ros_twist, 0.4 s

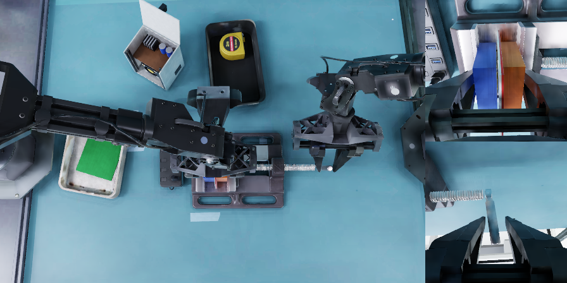R -41 -198 86, -54 -1 -84, -4 -100 4, 22. L -42 20 68, 0 0 -100, -2 -100 0, 46. Camera -152 4 806, 22 3 -98, 0 -100 -3

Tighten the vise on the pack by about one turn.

right_twist: {linear: {x: -0.003, y: -0.003, z: -0.001}, angular: {x: -0.02, y: -1.66, z: 0.01}}
right_gripper: {position: 0.022}
left_twist: {linear: {x: 0.000, y: 0.000, z: 0.000}, angular: {x: 0.00, y: 0.00, z: 0.00}}
left_gripper: {position: 0.002}
